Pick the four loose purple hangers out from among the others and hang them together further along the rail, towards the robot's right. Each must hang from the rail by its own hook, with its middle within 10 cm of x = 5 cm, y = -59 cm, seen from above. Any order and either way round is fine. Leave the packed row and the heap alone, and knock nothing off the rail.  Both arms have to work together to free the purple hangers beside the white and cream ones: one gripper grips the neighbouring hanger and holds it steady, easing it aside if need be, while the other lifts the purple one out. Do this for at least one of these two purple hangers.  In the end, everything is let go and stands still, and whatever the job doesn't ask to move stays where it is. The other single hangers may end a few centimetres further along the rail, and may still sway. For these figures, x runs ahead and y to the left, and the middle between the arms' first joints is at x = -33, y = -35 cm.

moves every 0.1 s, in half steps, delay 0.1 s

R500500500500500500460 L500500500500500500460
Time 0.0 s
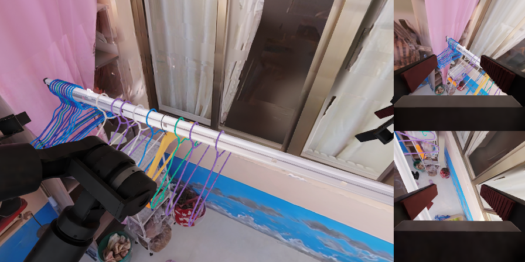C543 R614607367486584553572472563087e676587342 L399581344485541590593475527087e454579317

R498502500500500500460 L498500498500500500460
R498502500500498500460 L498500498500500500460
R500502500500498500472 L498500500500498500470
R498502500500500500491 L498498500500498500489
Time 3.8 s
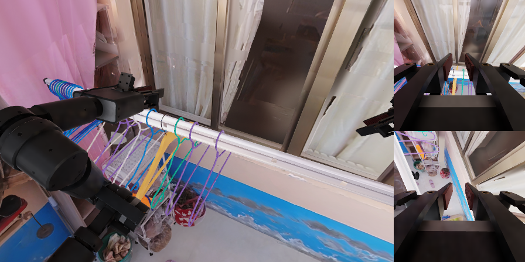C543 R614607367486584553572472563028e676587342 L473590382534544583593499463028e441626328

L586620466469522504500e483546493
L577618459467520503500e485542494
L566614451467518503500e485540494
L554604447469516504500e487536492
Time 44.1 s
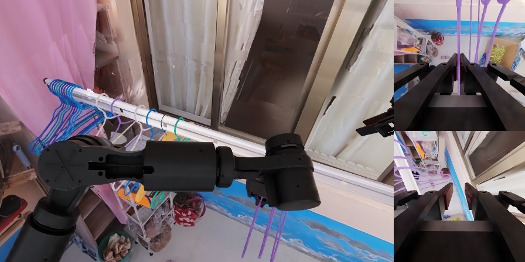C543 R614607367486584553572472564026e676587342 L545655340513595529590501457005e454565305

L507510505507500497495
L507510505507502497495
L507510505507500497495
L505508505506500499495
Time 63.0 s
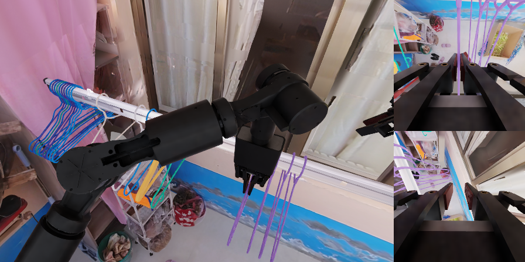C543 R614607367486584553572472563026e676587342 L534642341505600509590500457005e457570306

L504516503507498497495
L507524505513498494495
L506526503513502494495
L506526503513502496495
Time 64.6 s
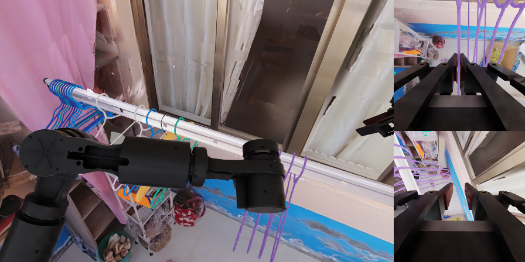C543 R614607367486584553572472563026e676587342 L539657345516593533591500458005e445565310

L503508505505500497495
L503508505505500497495
L501506504
L502504502504500499495
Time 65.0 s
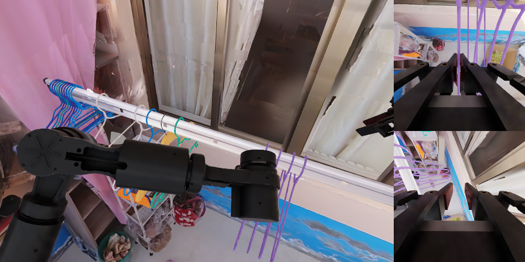C543 R614607367486584553572472563026e676587342 L540658346518591536590499457005e444565310

L504504503e501492492
L502504502
L499504504
L502504502502500498495
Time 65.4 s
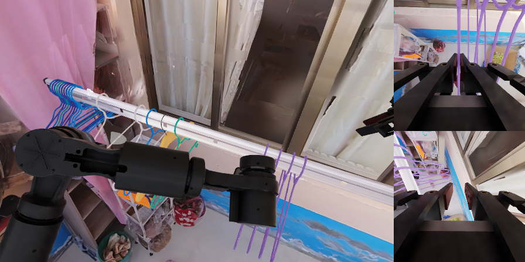C543 R614607367486584553572472563026e676587342 L540659347518591538591500458005e444564309

L502504502
L500504502504502501495
L502504502
L502504500502500498495
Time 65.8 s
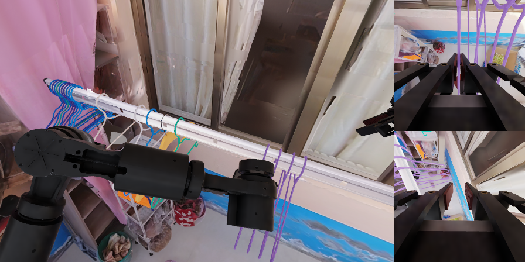C543 R614607367486584553572472563026e676587342 L540660347519590540590500457005e444564309

L502504502
L500504502502500498495
L500504502
L502504502502500500495
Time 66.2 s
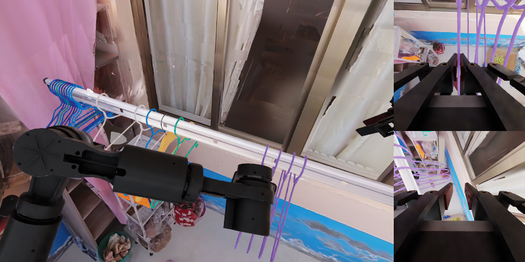C543 R614607367486584553572472563026e676587342 L541661347520589541591499458005e444564309

L502504502
L502502502502500500495
hold
hold
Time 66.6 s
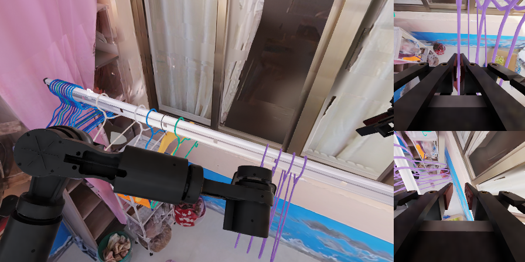C543 R614607367486584553572472563026e676587342 L541661348520588542591500458005e444564309

hold
hold
L500500500500500500524
L500500500500500500524
L500502500500500500521
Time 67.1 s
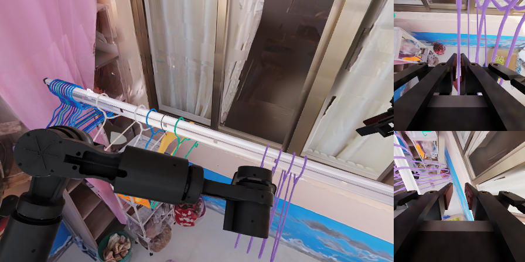C543 R614607367486584553572472563026e676587342 L541661348520588542591500458015e444564309

L500502500500500500505
hold
hold
hold
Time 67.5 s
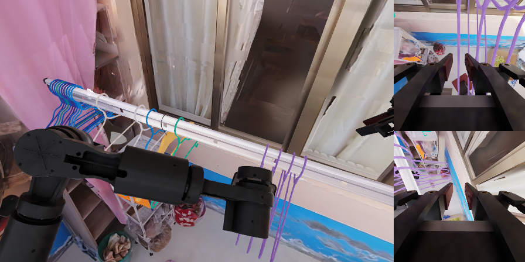C543 R614607367486584553572472563026e676587342 L541661348520588542591500458027e444563309

L492474487
L486448474
L480432469
L475426466
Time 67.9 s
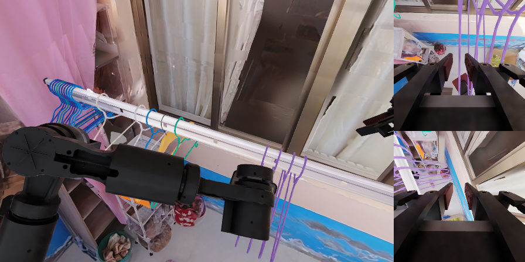C543 R614607367486584553572472563026e676587342 L539655345519588543591500458027e442560307

L469424465
L467426465
L467432467
L468438471
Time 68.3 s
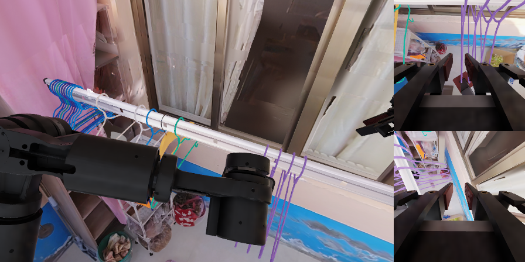C543 R614607367486584553572472563026e676587342 L532640338519588543591500458027e435554303

L482466485
L497490495
hold
hold
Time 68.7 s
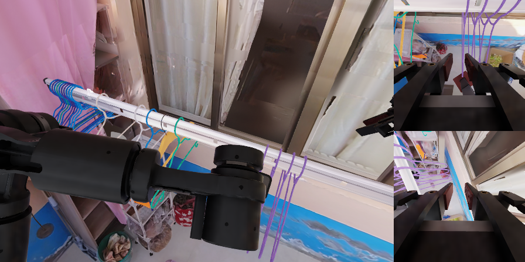C543 R614607367486584553572472563026e676587342 L529633335520588543591500458027e431551301

hold
hold
hold
hold
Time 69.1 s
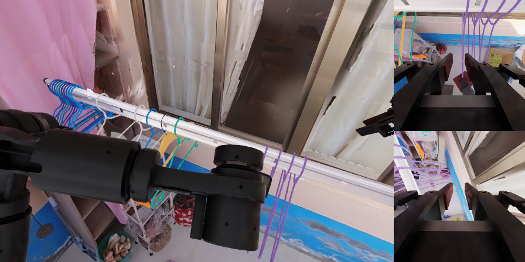C543 R614607367486584553572472563026e676587342 L529633335520588543591500458027e431551301

hold
hold
hold
hold
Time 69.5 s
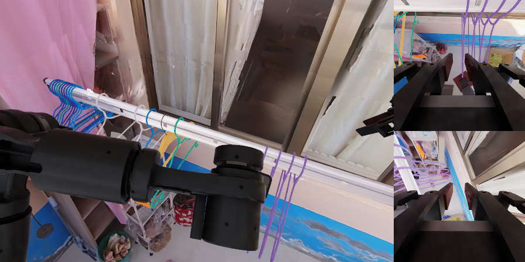C543 R614607367486584553572472563026e676587342 L529633335520588543591500458027e431551301

hold
hold
hold
hold
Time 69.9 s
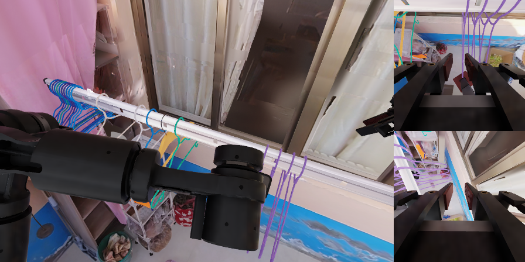C543 R614607367486584553572472563026e676587342 L529633335520588543591500458027e431551301

done
